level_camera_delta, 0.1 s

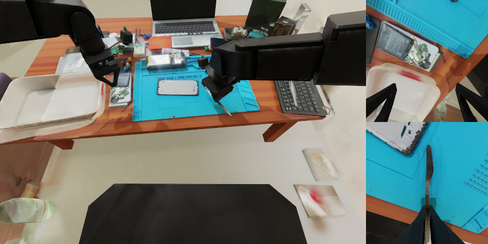R 115 443 347, 2 100 -1, 84 -1 54, 6. L -229 359 372, -1 100 1, 56 1 -83, 85. Base. Camera 484, 0 87 50, 100 0 0

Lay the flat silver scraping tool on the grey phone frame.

R467496508498497501494 L500500500500500500502 B500500499
